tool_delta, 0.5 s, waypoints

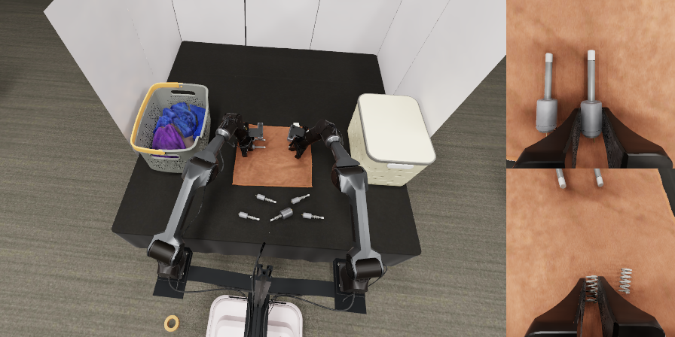R 183 1012 736, -46 86 22, 29 -8 95, 11. L -7 1012 738, 30 94 14, -2 15 -99, 21. Camera 1031, 0 85 52, 100 0 0

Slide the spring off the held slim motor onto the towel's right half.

R499498499501500501495 L499496501502499501490
